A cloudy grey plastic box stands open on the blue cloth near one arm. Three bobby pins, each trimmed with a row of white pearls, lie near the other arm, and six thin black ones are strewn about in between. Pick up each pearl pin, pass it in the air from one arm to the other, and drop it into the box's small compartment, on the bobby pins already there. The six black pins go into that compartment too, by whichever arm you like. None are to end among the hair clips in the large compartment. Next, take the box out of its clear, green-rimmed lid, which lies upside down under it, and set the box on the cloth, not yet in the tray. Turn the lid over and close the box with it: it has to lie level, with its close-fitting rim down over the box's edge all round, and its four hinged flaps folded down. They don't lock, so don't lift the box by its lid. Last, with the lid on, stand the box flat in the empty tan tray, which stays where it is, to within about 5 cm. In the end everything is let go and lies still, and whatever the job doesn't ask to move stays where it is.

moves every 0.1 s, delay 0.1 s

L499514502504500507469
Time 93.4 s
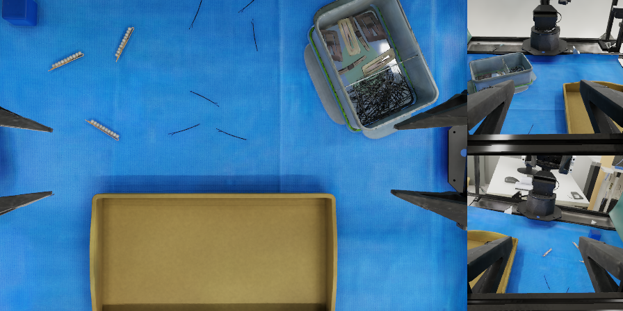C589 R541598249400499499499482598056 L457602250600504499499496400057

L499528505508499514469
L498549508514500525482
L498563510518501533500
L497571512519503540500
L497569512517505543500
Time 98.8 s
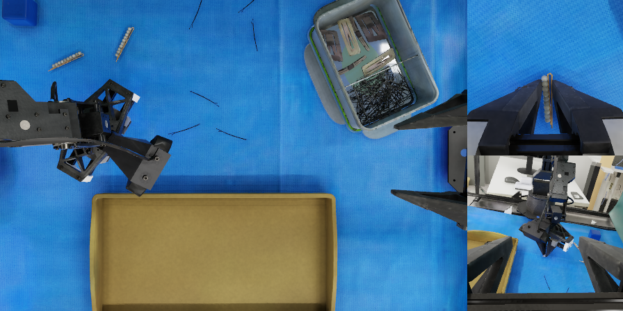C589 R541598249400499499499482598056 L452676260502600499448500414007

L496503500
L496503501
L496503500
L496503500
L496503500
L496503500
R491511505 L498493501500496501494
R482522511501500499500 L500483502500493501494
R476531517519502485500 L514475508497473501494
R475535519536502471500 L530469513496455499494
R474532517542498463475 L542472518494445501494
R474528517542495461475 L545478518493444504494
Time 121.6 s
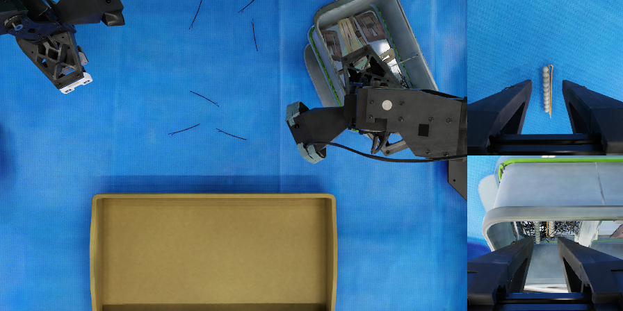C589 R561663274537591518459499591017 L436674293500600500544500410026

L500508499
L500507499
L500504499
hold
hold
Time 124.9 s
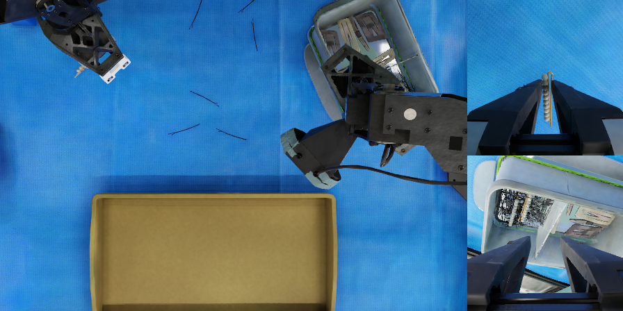C589 R548649273521594525427498568026 L451667292500600491574494433007

R425492493499455500500 L582478488487465506494
R425492493501456500500 L582477488487466507494
R425492493502456500500 L582476487488467507494
R439494493502471500500 L582475487490472506494
R453495494501487501500 L582474486492477504494
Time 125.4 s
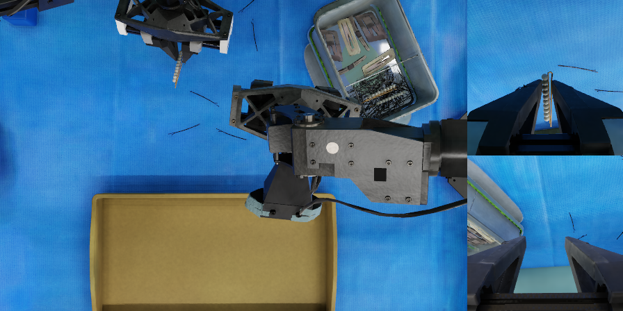C589 R517645271501594533400499507031 L486661289498596471599498485007

R473496495501496500500 L566477488495488502494
R487498496 L551478489498497499494
R494499496 L529482492
R495499496 L515484494501501497494
R496498496 L508485496501501497494
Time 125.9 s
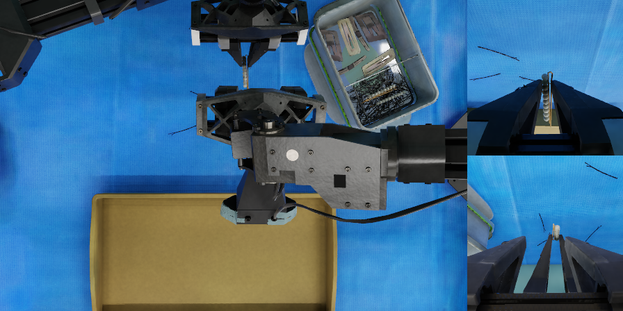C589 R509644270500594534400499501031 L507657286498594465600503501007

R497499497 L506486496501501497494
R498500498 L505486496
L506486496501501497494
L505488496
L503490497
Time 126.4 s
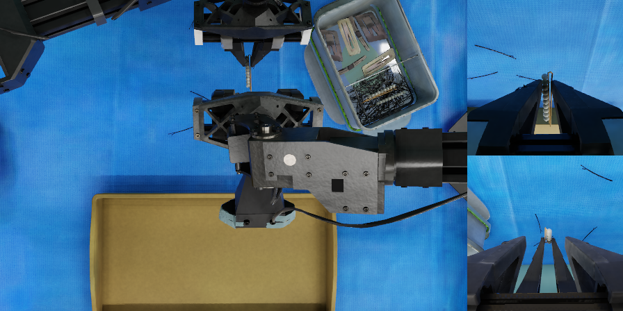C589 R508644269499594534400499500031 L508656286498594465600502500007

L502492498
L501492500
L500494501
L500496500
L500498501
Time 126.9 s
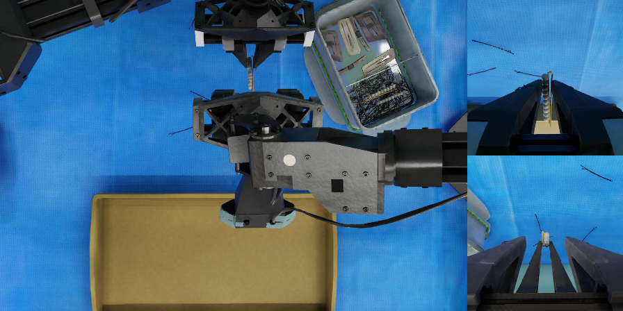C589 R508644269499594534400499499031 L509654285499594466600501500007

hold
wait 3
R498500509
R495500516
R494506522
R496513526499502501500
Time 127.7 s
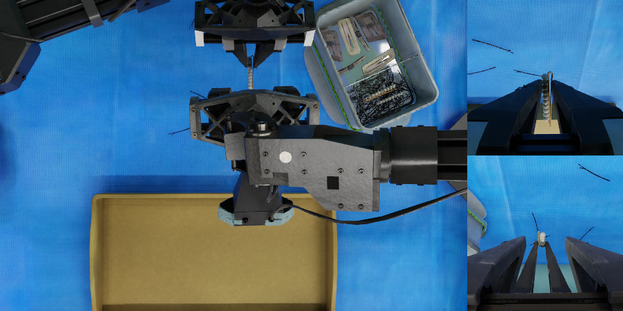C589 R507644271499594534400500498031 L509654285499594466600501500007

R498514520
R500512513
R501507507
R503505504
R504503505
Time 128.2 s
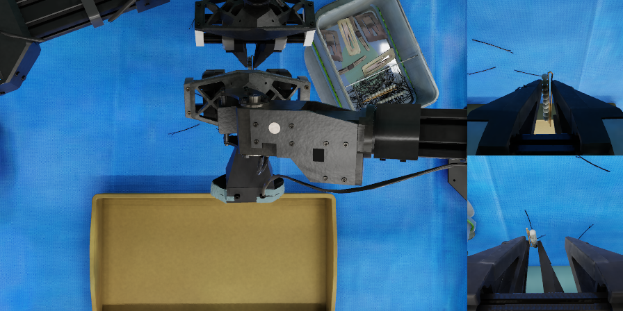C589 R505648276498594534400498499031 L509654285499594466600501500007

R504503505
R504503505500501499468
R504503505500501499468
R504503503500501499482
R503502502
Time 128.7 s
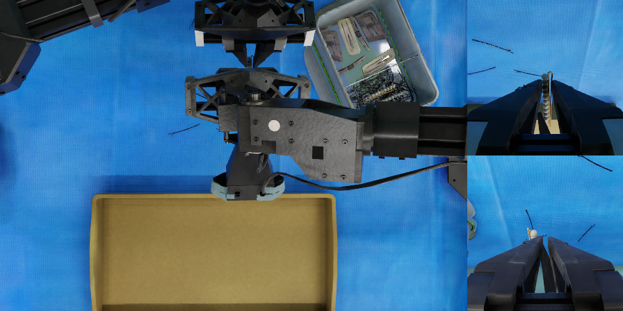C589 R505649277498594533400498499000 L509654285499594466600501500007

hold
hold
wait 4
R500500500500500500532
R500499500500500501532
R500499500500500500523
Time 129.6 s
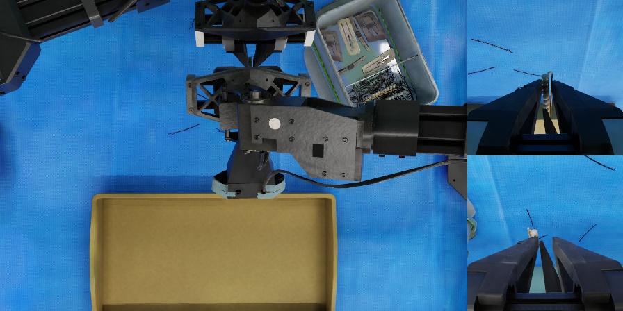C589 R505649278498594534400498499017 L509654284500594466600500500007

R501499499500500500506 L499500502
R500499499 L499501503
L500500503
L500500503
R502492491
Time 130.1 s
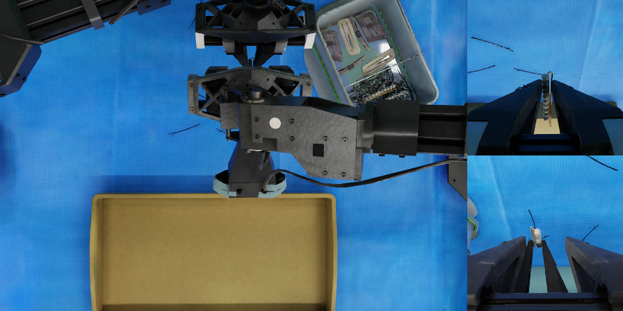C589 R506649278499594534400499499031 L509654284499594466600501500007

R504487482
R505483476
R504483473
R503488482
R501493491
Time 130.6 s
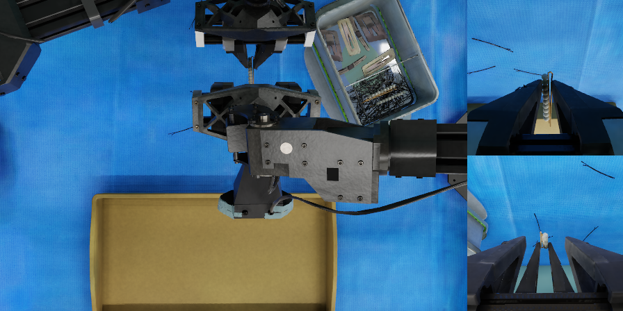C589 R508645271499594534400499499031 L509654285499594466600501500007

R500497497
R500497498
R500497498
R500497498
R500497498
R499498498
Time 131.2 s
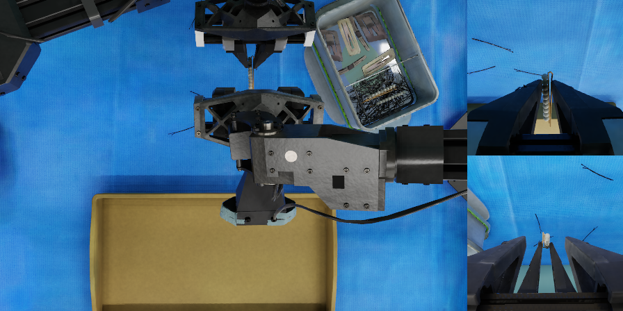C589 R508644270498594534400499499031 L509654285499594466600501500007

hold
hold
hold
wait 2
R500505506
R500510512
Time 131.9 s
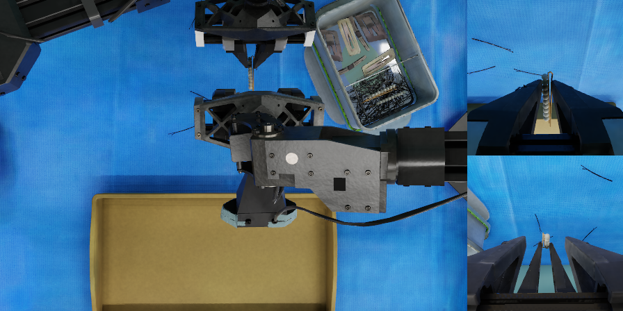C589 R508644270498594534400498499031 L509654285499594466600501500007

R501517516
R502525518
R503525516
R503522512
R503514507
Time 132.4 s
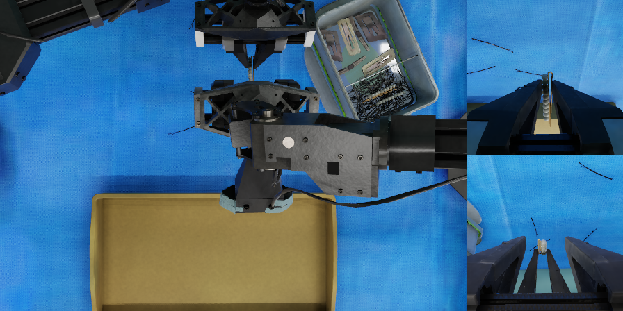C589 R507649273496594533400496499031 L509654285499594466600501500007

R504511506
R504509504
R504508505
R503508505500501497468
R503508505500501497468
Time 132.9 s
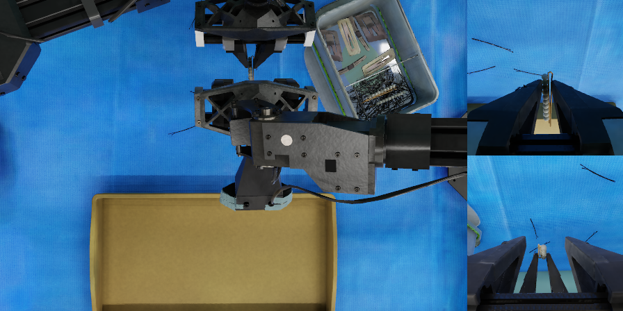C589 R507650274496594533400496499025 L509654285499594466600501500007

R502505505500500498482
R501503503500500499494
R500503502500500500494
R500503501500500500494 L500499498
R501502501 L500499498
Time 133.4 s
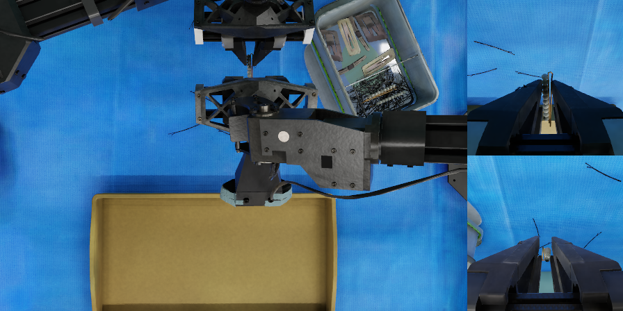C589 R508651275498594534400498499006 L508654286499594466600501500007

R501502500 L501499497
R501502500 L501499497
R501502500 L501499497
R501502500 L501499497
L501499497
L501499498
R501502500 L501499498
L501500498499500500516
L501500498499500500516
L501500498500500500512
L497503504
L497503506
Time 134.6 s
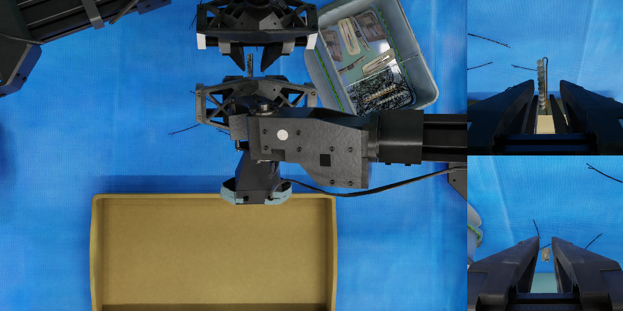C589 R508652275498594534400498499006 L510653283500593464600500499022

L497503506
L497502505
L496491510
L495479516501500500500
R516499496499505500494 L485490531508504497500
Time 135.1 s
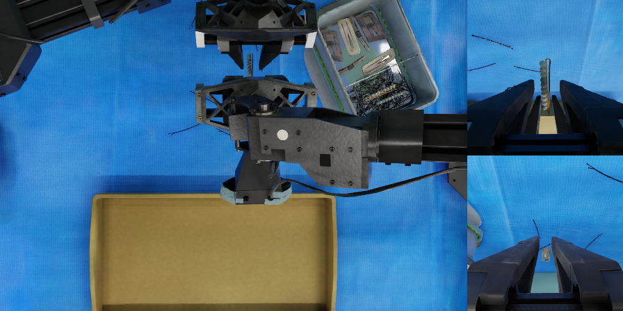C589 R508652275498594534400498499006 L509652285499594465600501499022

R531498492499509500494 L474507542514508494500
R553494486499523501494 L468521545518514494500
R568493482499534502494 L465530543518517495500
R576493481500540501494 L465535540518520497500
R580495484500542501494 L466537539518522498500
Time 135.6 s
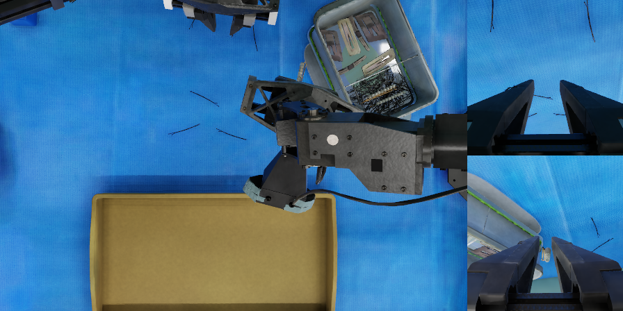C589 R528652272509595531405498532006 L497660301500599485598497480022

R577498499502548499494 L472529532513516499500
R574502512503554498494 L478521525508509500500
R554519516503545494494 L488508514504504499500
R535534513502533490494 L494501507
R516535504501516492494 L498497502
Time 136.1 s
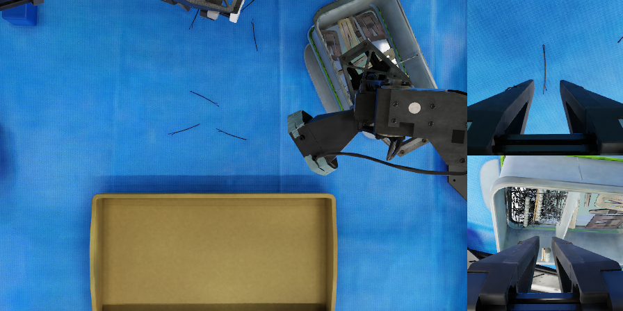C589 R557654274530593521450497587006 L488672311499600499593500464022

R507530500500506495494 L499496501
R503518499 L499495502
R502509500 L499496501
R502505500 L499496501
R502503500 L499498501
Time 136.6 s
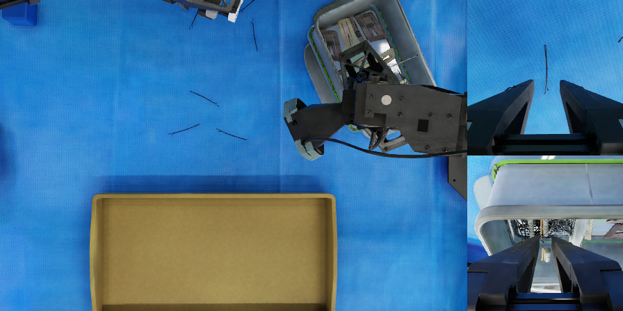C589 R559663275536592518458499591006 L487671311500600499593500463022

R502503500
R502502500
hold
hold
hold
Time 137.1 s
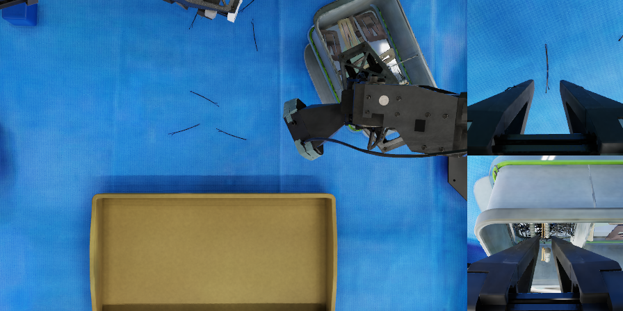C589 R560664275537591517459499591006 L487671311500600500593500462022

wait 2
R500500501500500500514 L500505500
R499500500500500500512 L500510500
R500500500500500500509 L500514500
L499516499
L498517499
L498518498
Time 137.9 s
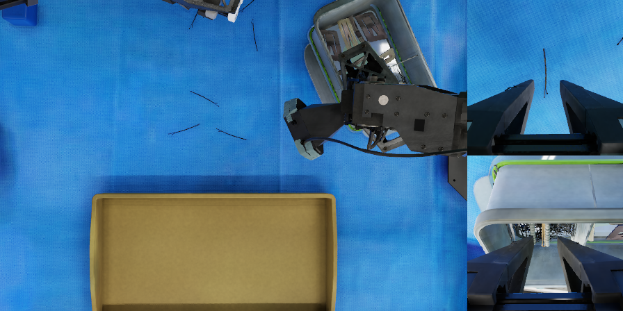C589 R560664275537591517459500591017 L488672312502600501593499462022

L498518498499500503500
L498517498499500503500
L498514498
L499511498
L499511498
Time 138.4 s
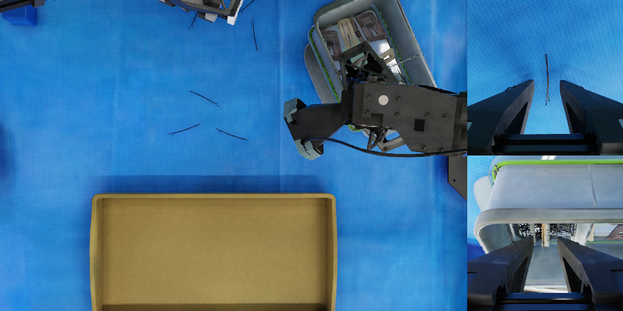C589 R560664275537591517459500591017 L487675312501600501593500462022

L499511498
L499511498
L500506498
L500503499
L500503499
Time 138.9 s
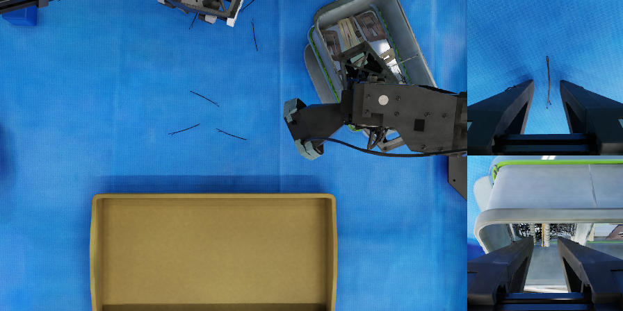C589 R560664275537591517459500591017 L487677312500600500593500462022

L500503499500499500479
L501503499500499500479
L500503499500500500490
L500503499
L500503499
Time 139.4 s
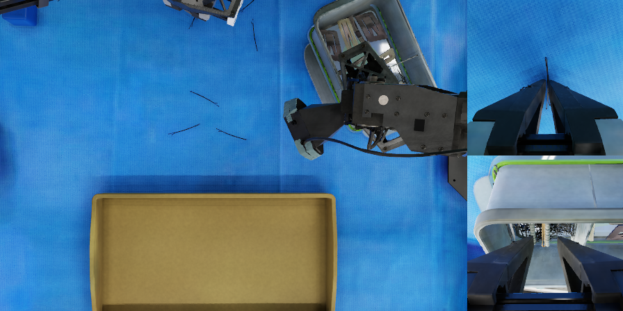C589 R560664275537591517459500591017 L487677312500600500593500463001

L499503499
L500503499
L499503499
L500503499
L499503499
L499503499
L499503499
L499503499
L499503499
L500503499
L499503499
L500503499
R500487499501501502500 L501493497500501499500
R500474498501503503500 L503482496501502498500
R497462481503509515500 L519466482507512489500
R493458465504515526500 L535451467513523480500
R492470445501513526500 L551446453517530473500
R494485434498509520500 L556449446517532472500
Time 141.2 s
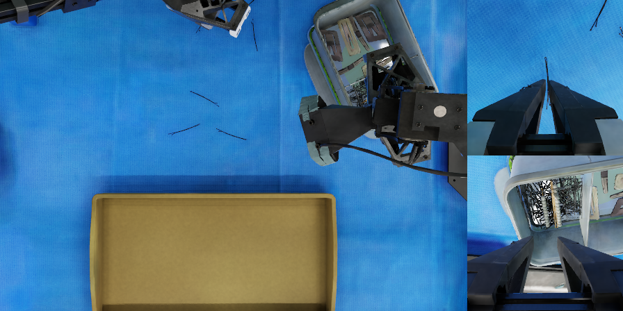C589 R560651268522596517473489596017 L494669306514599508585492448001

R495494429495508514500 L556452446517531472500
R496497428493508512500 L555452448517530472500
R496497428492509510500 L556452449517528472500
R495496428491510508500 L557452450517526471500
R496497441492508506500 L561459459517523472500
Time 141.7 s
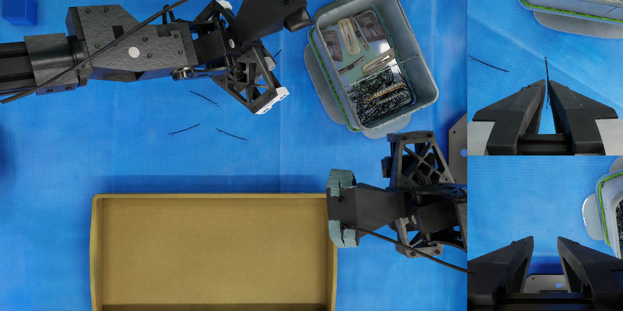C589 R558648238503600507492493599017 L518652284556581515547483413001

R494496454493507504500 L564464469516519473500
R494497473496504502500 L568476486515514475500
R494498486 L569484496515511476500
R495499494 L568489504514508478500
R496499495 L568490506513506479500
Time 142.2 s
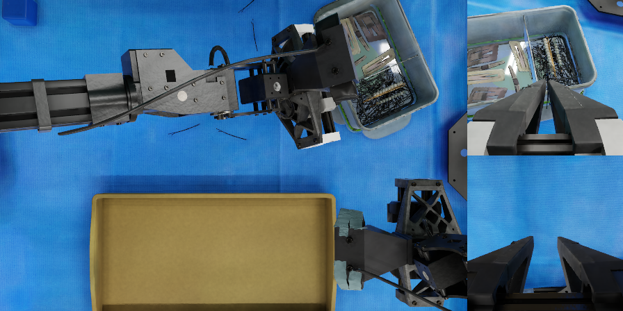C589 R558647225501600501500499600017 L546644275584552514520493402001

R496499495 L557500505508504486500
R496499495 L546511504504502492500
R496499497 L529520502501501496500
R498499498 L517525501
R499499498 L510518500501500497500
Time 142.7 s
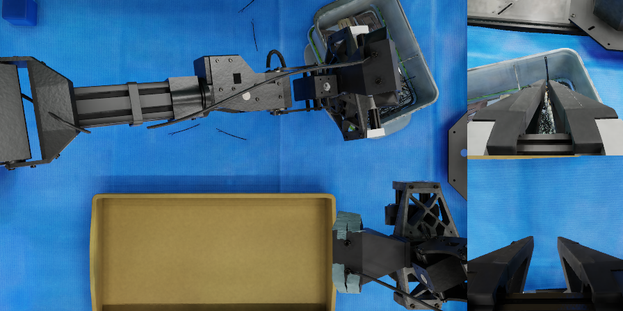C589 R557647224500600500500500600017 L565654278590541514515500401001

L508510500501500497500
L506497500500500496500
L505490499500500496500
L504489499
L503490499
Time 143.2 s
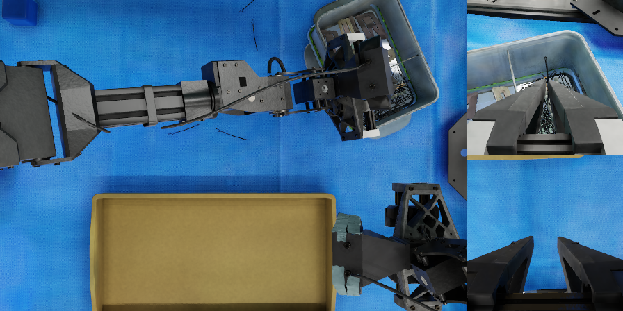C589 R557647223500600500500500600017 L566660278591540514515500401001

L503490498
L503490498
L503490498
L503491499
L502493499
L502494499
L501495499
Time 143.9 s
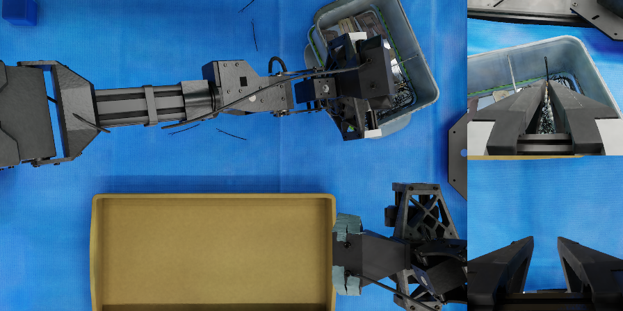C589 R557647223500600500500500600017 L567659278591538514515500401001

L501496499
L500496499
L500498500
L500498500
L500498501
L500498500
L500498500
L500498501
L500498500
L500498500
L500498500
L500498500
hold
L500498500
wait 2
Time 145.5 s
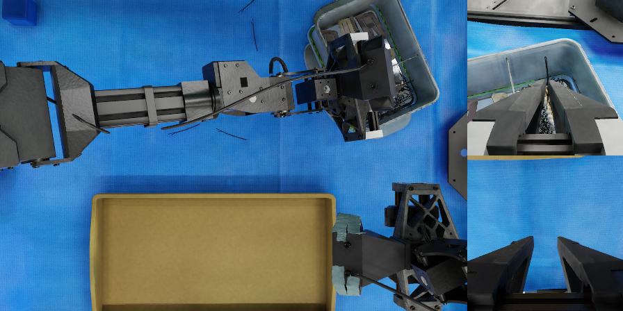C589 R557647223500600500500500600017 L567658278592538514515500401001

hold
hold
L500500500500500500518
L500500500500500500518
L500500500500500500513
hold
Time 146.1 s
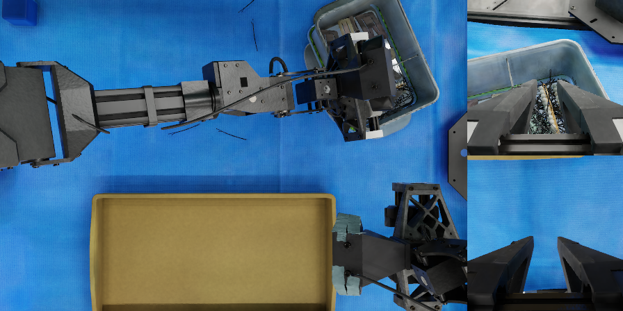C589 R557647223500600500500500600017 L567658278592538514515500401017

hold
hold
hold
L491489499
L483476498
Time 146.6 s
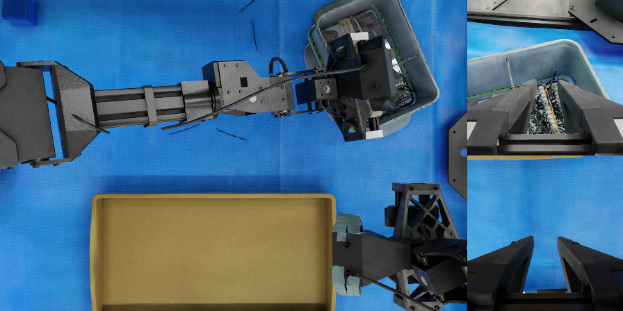C589 R557647223500600500500500600017 L567658277592538514515500401018

L462469495494498499500
L445470493489495497500
L432480493483493496500
L427489494480492496500
R490504507500503499500 L425493497478492495500
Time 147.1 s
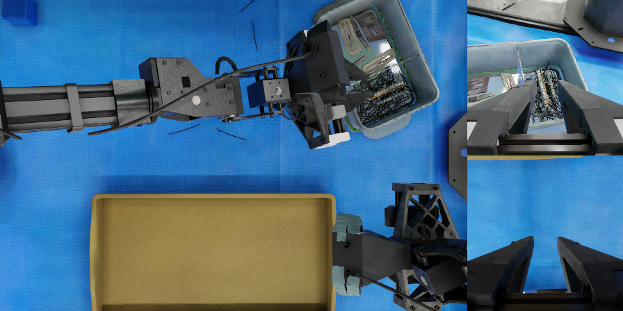C589 R557647223500600500500500600017 L547644274593535514520484403018

R480509514501506498500 L424493500477492494500
R464514525501511497500 L425492505476492492500
R454518532501514496500 L425492508474492491500
R449520536501514497500 L425494507471495491500
R447520537500513498500 L425495505470498491500
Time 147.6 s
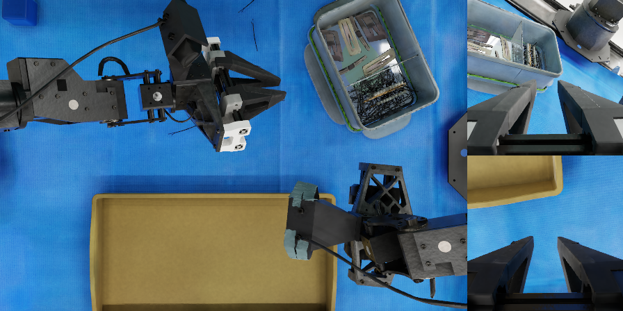C589 R545652231505600501513498599017 L515634273596524512524444421018

R447520536500510500500 L425495504468500492500
R447520536500509501500 L425496503467502493500
R447519536499508503500 L425497503467503494500
R447519537499507504500 L426498503466502495500
R447518538500506505500 L426499502467501496500
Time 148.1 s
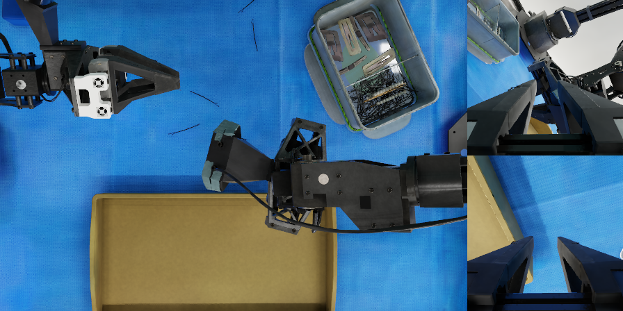C589 R522663245506600500527498596017 L483623274600509503509408462018

R447518537500505505500 L427498501469500496500
R457513531500503505500 L441502502476498497500
R467508524500502504500 L456505502483497499500
R481501515500501503500 L478512500489499502500
R490496508 L491514502493499503500
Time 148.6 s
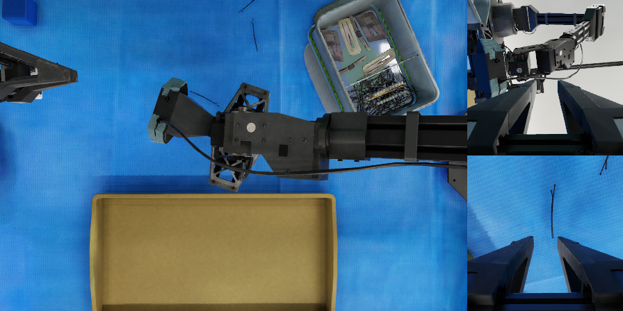C589 R504671257501600500533500594017 L456616274600497502497400495018

R496494505 L499516503495499504500
R497493504 L500515504495499504500
R498493504 L501515505495499504500
R499494504 L501515505495499504500
R499494502 L500513504496499504500
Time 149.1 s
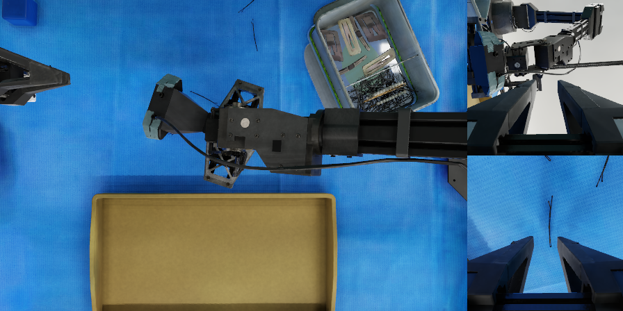C589 R502671258501600500533500595017 L455617274600498501498400498018

R498494501 L500508503498499502500
R498494500 L500504502
R499496500 L500502502
R499498500
hold
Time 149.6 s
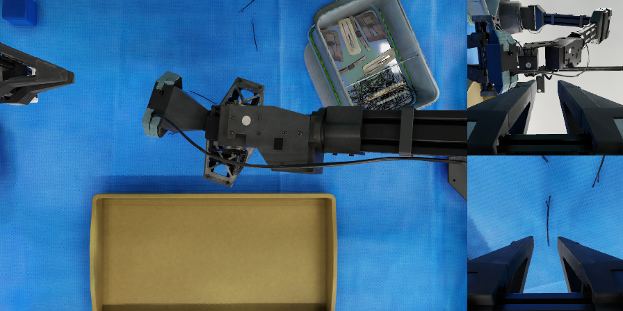C589 R502670259500600500533500594017 L455620274600501502501400501018

hold
hold
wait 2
R498504502
R496509504500501500500
R497512504
